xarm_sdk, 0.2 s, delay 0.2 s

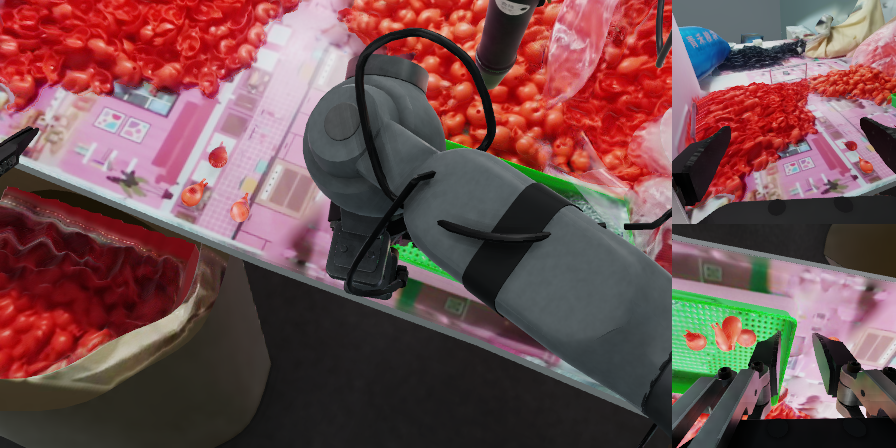R 476 -42 70, 19 3 -98, -24 97 -1, 29. L 420 320 179, 93 -27 -26, -27 -96 3, 100. Camera 155 -135 959, 33 15 -93, 41 -91 0
right.set_servo_cartesian([475.8, -41.5, 69.9, -179.2, 10.9, -166.0])
right.set_gripper_position(245)
left.set_servo_cartesian([419.6, 319.9, 178.8, 174.5, -74.6, -10.3])
left.set_gripper_position(850)

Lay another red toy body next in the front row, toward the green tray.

right.set_servo_cartesian([478.7, -74.0, 69.6, -178.8, 14.6, -167.9])
right.set_gripper_position(251)
